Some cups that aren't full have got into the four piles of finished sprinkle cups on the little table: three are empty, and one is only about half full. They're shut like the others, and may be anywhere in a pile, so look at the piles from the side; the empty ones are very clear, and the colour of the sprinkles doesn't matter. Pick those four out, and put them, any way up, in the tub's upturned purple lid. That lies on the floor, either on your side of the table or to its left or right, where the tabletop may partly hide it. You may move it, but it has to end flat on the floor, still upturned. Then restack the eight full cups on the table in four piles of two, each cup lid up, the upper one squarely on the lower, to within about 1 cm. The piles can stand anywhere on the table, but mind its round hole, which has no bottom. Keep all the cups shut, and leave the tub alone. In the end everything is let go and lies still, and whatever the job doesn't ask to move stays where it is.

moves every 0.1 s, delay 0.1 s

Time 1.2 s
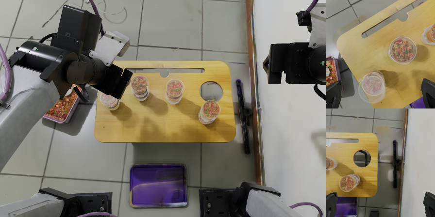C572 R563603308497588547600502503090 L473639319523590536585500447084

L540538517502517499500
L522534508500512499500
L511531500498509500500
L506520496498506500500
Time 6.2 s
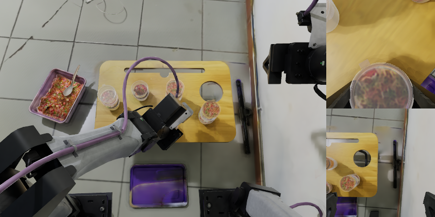C572 R563603308497588547600502503090 L506676293531592526566499425052

L502498506
L500498504
L500499503
L499499502
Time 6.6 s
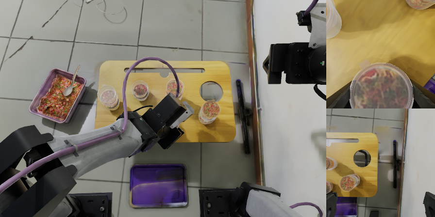C572 R563603308497588547600502503090 L507675294532591527566500425052

hold
hold
hold
hold
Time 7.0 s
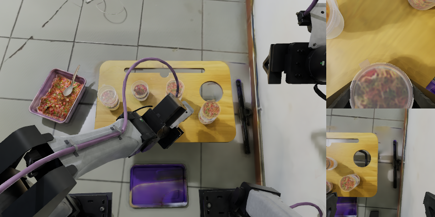C572 R563603308497588547600502503090 L506675294531591528566500425052

L500497500501500497500
L500495500503500494500
L500494500504500491500
L502492501506501489500
L504491502506501488500
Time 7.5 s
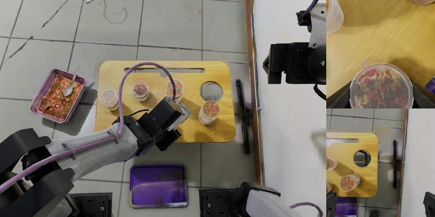C572 R563603308497588547600502503090 L505676293534589530566500425052

L505491503507501487500
L505493504507501487500
L505495504507501487500
L505496504505501490500
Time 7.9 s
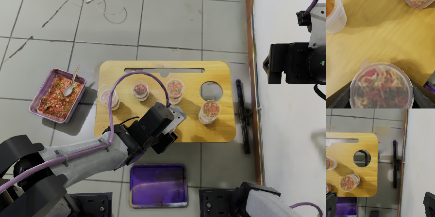C572 R563603308497588547600502503090 L505676293543582537566499425052

L505496503503501493500
L505496502501501495500
L504497502500501496500
L504497502500501497500
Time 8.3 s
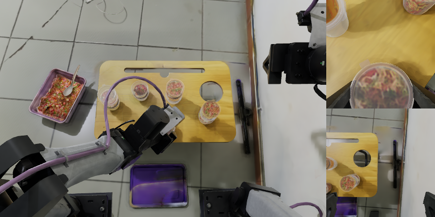C572 R563603308497588547600502503090 L505676293546580539566498425052

L503497501499501497500
L503498501
L502499500
L502499500
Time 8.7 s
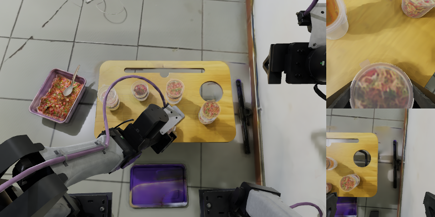C572 R563603308497588547600502503090 L506675293548579538566496425052

hold
hold
hold
L500499501500500500530
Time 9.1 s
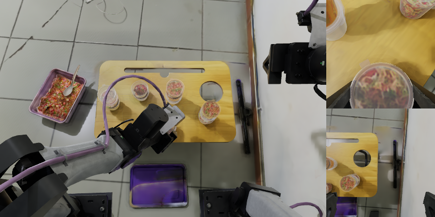C572 R563603308497588547600502503090 L506675293549579538566495425052

L500499501501500500530
L498492500499500502518
L495485498498500503500
L489474497494504507500
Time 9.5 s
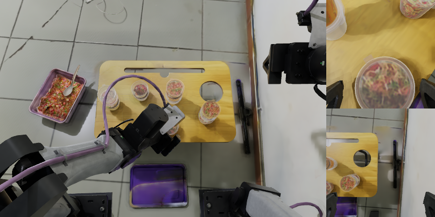C572 R563603308497588547600502503090 L505675293548580537566495425081

L484466498491507510500
L477465506489509513500
L470471509487511515500
L463477513485512517500
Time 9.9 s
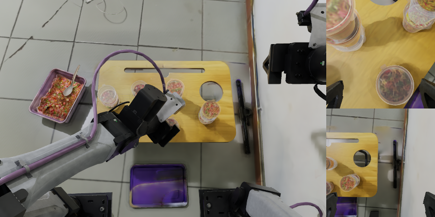C572 R563603308497588547600502503090 L502660300545583533564496423081

L461480515484512518500
L461488521484512518500
L460496523484512518500
L463511522486511516500
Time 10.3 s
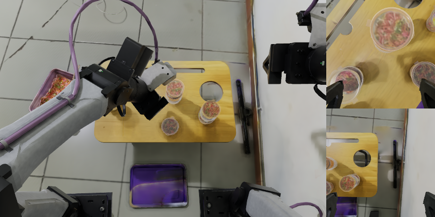C572 R563603308497588547600502503090 L492652315535591524560498420081

L468521521487510515500
L480528507489508512500
L490530498491506509500
L494520491493505506500
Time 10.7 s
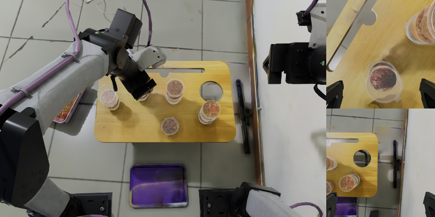C572 R563603308497588547600502503090 L485658323526595514556497418081

L496511492495503505500
L496507492496503504500
L497505492496502504500
L496505493496502503500
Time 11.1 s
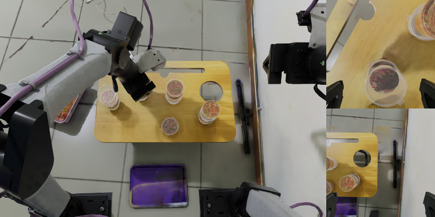C572 R563603308497588547600502503090 L484660323525596513555497417081

L497505493496501503500
L497504494497501503500
L498502496
hold
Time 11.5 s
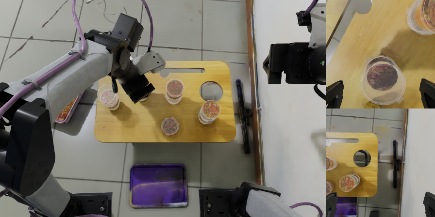C572 R563603308497588547600502503090 L483661321523597510555495416081

hold
hold
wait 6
R499512502499498499495 L500502498500500500495
R499524505499496499495 L498505496500500500495
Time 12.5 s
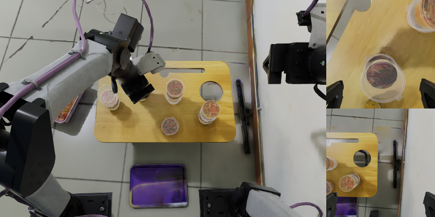C572 R563603308497588547600502503089 L483661321522597509554496416080

R485543503496494498495 L498512496500500500495
R472551501496493498500 L498520496500500500495
R456553498497492498500 L498523496500500500495
R451551498499493498500 L498523497500500500495
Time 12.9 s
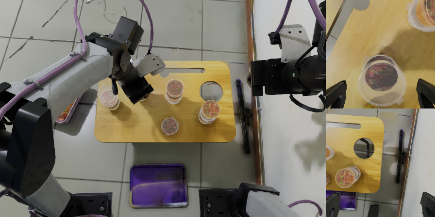C572 R555622306494594535599502513084 L483664320523597510554496416072

R451550499499494499500 L499517498500500500495
R453551500499494499500 L499510499500500500495
R464548502499495499500 L499506499500500500495
R472547503498495499500 L498505497500500500495
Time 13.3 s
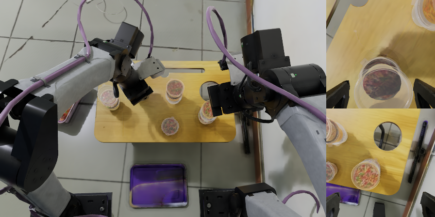C572 R539641302492596527597501526084 L483667321523597510554496416066

R486538503498497499500 L498505497499500500495
R494529502498498499500 L498506496499500500495
R498515503 L498505496499500500495
R499507503 L498504496499500500495
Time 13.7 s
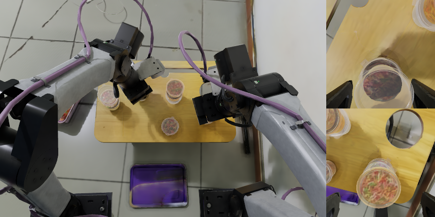C572 R536651301492597522596501528084 L483668320523597510554496416059

R499503502 L499502499500500500495
R499503501 L500500500500500500495
R500503499 L500499501500500500495
R500503499 L500499500500500500495
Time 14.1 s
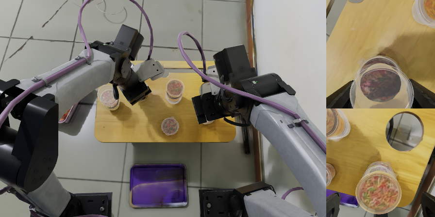C572 R535652302492597524596501528084 L483669320523597510554496416053

R500502499 L498488497498501501495
L497476494497502502495
L499468482498503501495
L502463473501504500507
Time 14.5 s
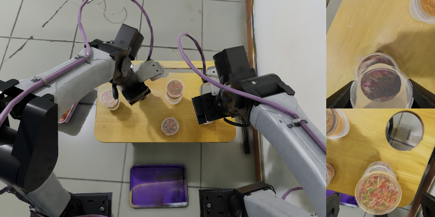C572 R535652302492597523596501528084 L482667318521598506553494416052

L505468451503505499500
L507477433504505499500
L509497423503504500500
L512510426504502499500
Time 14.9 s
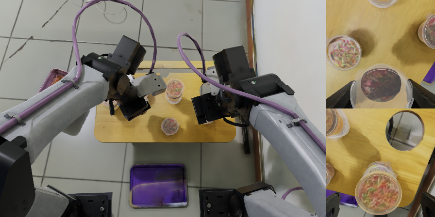C572 R535652302492597523596501529084 L484661302522597506547495412052

L517524436505501498500
L520532443506500497500
L525541456506500496500
L529547466507501494500
